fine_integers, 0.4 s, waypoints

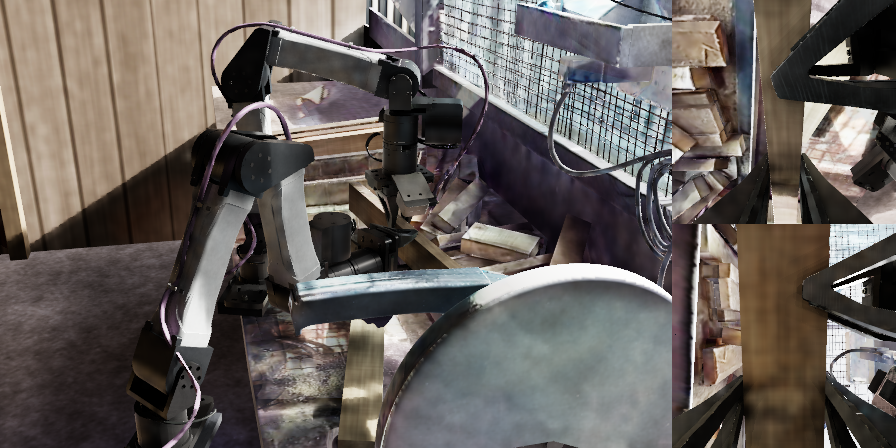R 278 171 145, 65 76 -3, 1 2 100, 56. L 254 236 170, 1 0 -100, -88 -47 -1, 21. Camera 337 -938 665, -15 91 -39, 99 16 0
27827,17149,14538,6718,18375,17845,5570,25356,23577,17043,-26913,16177,-116,2079

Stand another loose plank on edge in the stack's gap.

27836,17167,14736,6699,18300,17910,8210,25327,23578,17010,-26913,16177,-116,0
